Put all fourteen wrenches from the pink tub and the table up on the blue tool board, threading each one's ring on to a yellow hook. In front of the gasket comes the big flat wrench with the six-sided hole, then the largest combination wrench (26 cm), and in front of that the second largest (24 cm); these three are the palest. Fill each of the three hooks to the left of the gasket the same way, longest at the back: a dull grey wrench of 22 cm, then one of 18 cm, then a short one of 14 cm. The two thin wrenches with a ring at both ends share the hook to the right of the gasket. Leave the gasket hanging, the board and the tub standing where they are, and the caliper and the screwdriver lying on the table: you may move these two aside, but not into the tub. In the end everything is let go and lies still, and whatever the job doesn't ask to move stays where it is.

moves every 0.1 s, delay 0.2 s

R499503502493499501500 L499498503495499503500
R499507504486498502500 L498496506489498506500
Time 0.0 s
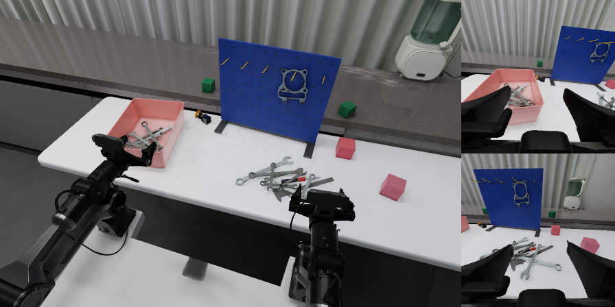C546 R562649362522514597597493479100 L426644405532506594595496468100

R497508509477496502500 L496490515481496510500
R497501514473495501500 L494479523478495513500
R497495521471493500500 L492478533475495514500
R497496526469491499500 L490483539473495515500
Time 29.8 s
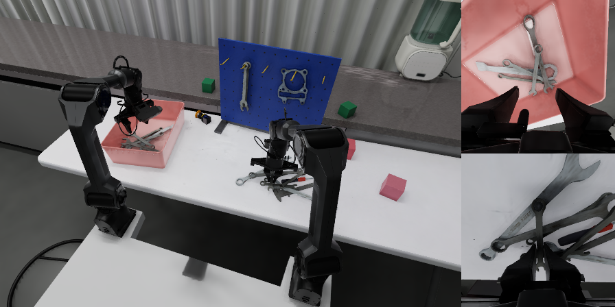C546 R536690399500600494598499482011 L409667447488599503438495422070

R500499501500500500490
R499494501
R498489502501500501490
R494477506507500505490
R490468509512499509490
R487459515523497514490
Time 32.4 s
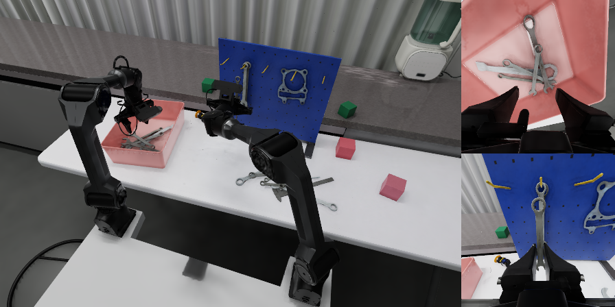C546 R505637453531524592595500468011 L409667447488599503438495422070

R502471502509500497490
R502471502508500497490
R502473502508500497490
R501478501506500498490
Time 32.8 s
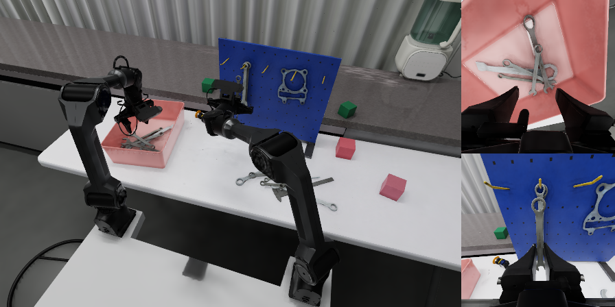C546 R505635453531522592595499468011 L409667447488599503438495422070

R501484500504500499490
R500491500
R500497500
hold
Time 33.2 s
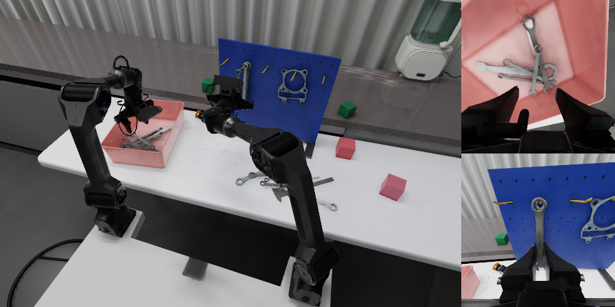C546 R505630454532517593595499468011 L409667447488599503438495422070

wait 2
R501503506501501500490
R503505513501502501490
R504506514501503501490
R504508513
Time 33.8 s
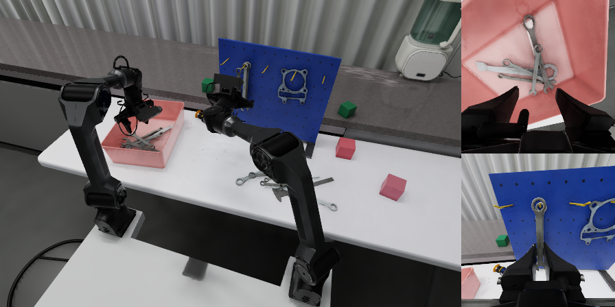C546 R505628455532516593595500468011 L409667447488599503438495422070

R503508511500502501490
R503506510
R503507509500501501490
R503508509500501501490
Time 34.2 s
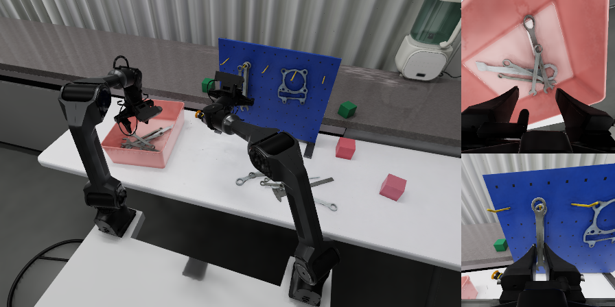C546 R506629459534514593594502465011 L409667447488599503438495422070

R503509509500501500490
R502508510
R506506513500502498490
R509504515500503497490
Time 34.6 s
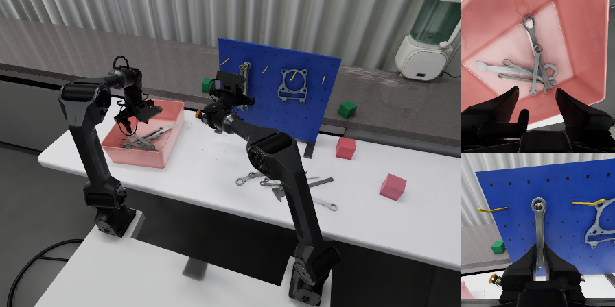C546 R507630461535514592593503464011 L409667447488599503438495422070

R508503511500502497490
R505504506
R501503503
R499503502
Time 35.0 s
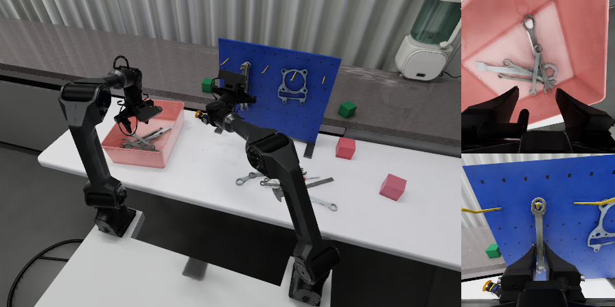C546 R510631465538512592592502461011 L409667447488599503438495422070

R499502501
R499502501
R500502501
R500502501
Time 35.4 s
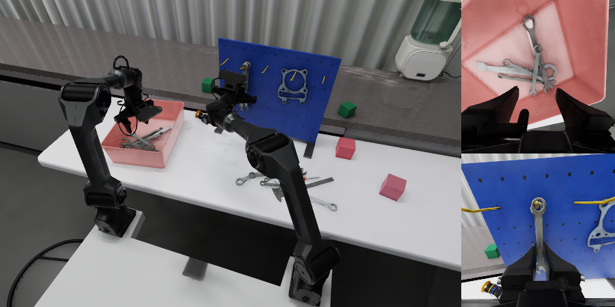C546 R510631465538512592592502461011 L409667447488599503438495422070

hold
hold
hold
R499501500499500500516
R499501500499500500516
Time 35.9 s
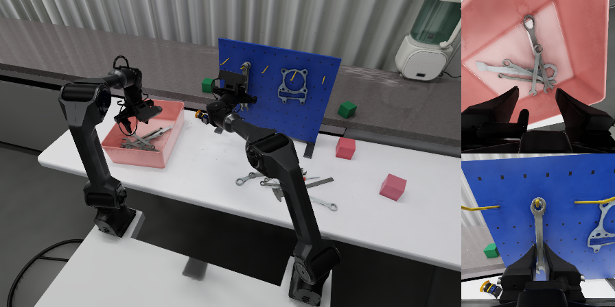C546 R510631465538512592592501461011 L409667447488599503438495422070

R499500500500500500512
hold
R499502500
R499502500
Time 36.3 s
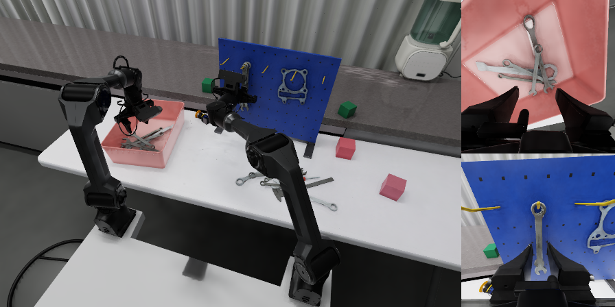C546 R510631465538512592592500461025 L409667447488599503438495422070

R492501489500498501500
R485500477500497501500
R484500468500492502500
R482497463500489502500
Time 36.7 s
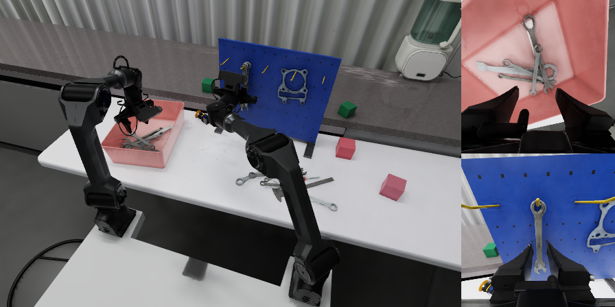C546 R510632463538513592592500462025 L409667447488599503438495422070

R492502460498483506508
R500509459495479508508
R515519453489476516513
R529526450484475523509
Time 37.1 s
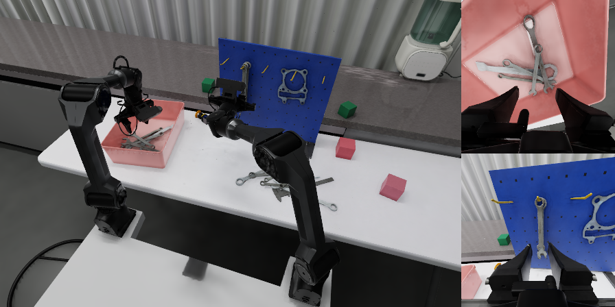C546 R505632450520517596598503479033 L409667447488599503438495422070

R544532446476481530515
R553538444470487533511
R558541446463497532516
R561544449458505531511
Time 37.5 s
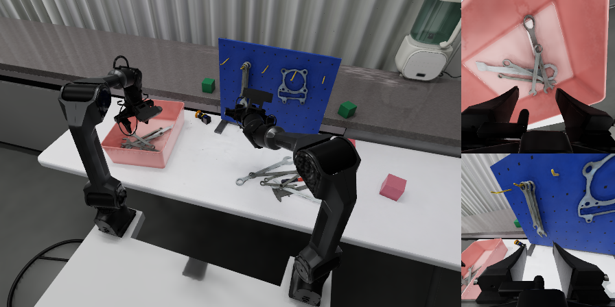C546 R517638433487538591596529501051 L409667447488599503438495422070

R561548452452515525513
R560552453448522520508
R556550459447528512500
R549546465449529508500
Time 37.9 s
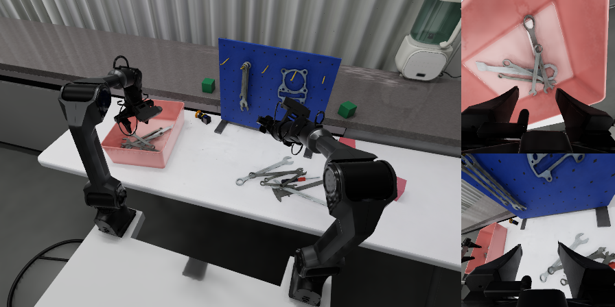C546 R538651415480574565585546474069 L409667447488599503438495422070

R538546471452528502500
R530548473454526498500
R514542481463521498500
R503536487471516499500
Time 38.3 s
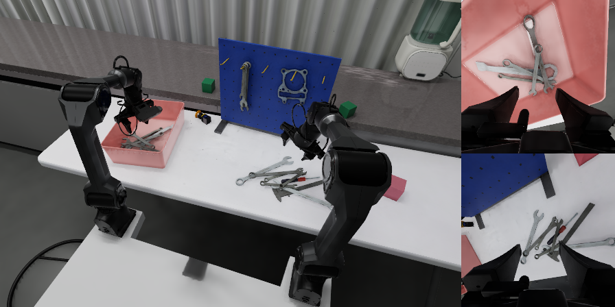C546 R555661404496597525572520433069 L409667447488599503438495422070

R493526491482509503500
R488520493489505505500
R486516493493502506500
R485515493493502506500
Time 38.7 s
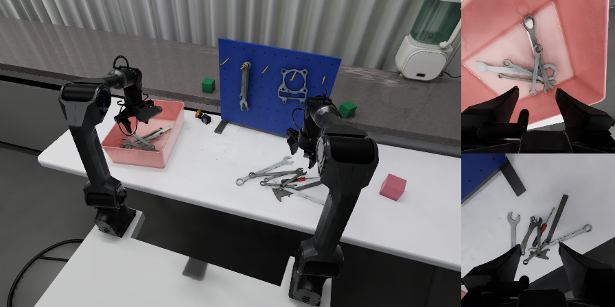C546 R559666402504600506563502422069 L409667447488599503438495422070

R486515493493502506500
R486514494494502506500
R487512495495501505500
R490507496497501504500
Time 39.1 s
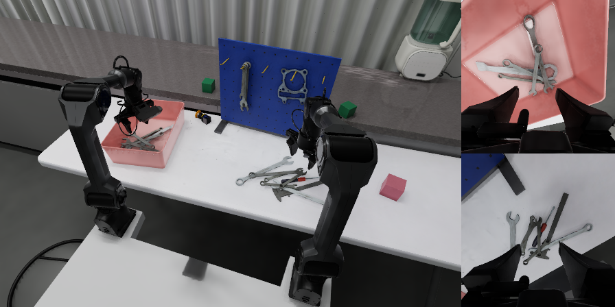C546 R558668402503600504562502422069 L409667447488599503438495422070

R494504496498500502500
R498503497
R499502497
R500502497
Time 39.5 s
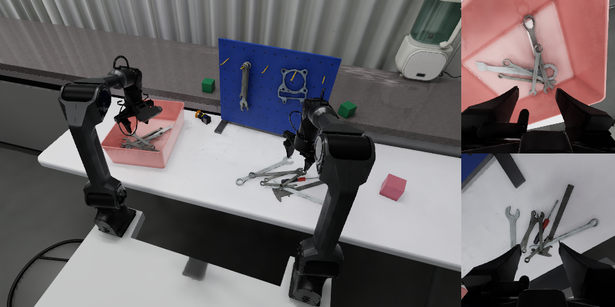C546 R556669402500600502562502421069 L409667447488599503438495422070

hold
hold
hold
hold
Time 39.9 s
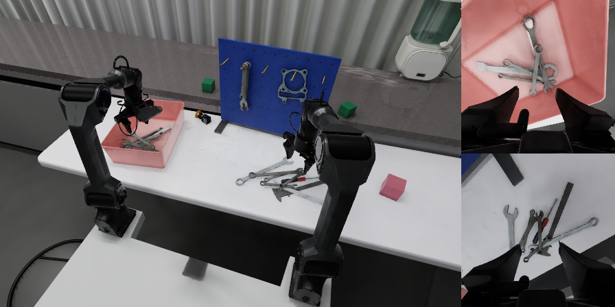C546 R556669401500600501562501421069 L409667447488599503438495422070

hold
R501512503500500502471
R501524506500500504471
R502536506499500504468
R506541507498500503482
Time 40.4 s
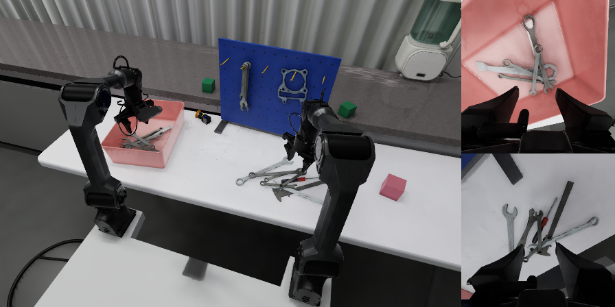C546 R555672401498600500562501422042 L409667447488599503438495422070

R507536505499500502492
R506530504
R504522501500501501500
R503517499
